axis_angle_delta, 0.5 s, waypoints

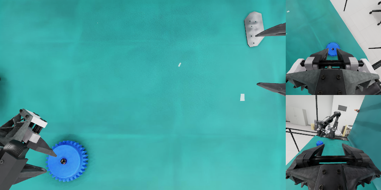R 0 -182 298, 0 100 -3, 98 1 18, 70. L -161 199 138, -29 -53 -80, -86 50 -3, 30. Camera -133 2 686, 20 1 -98, 0 -100 -1

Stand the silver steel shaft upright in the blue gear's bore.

right position: 0.0 0.0 0.0
left position: 0.0 0.0 0.2; rotation: -0.86 0.26 0.44 0.3; gripper: 3.0
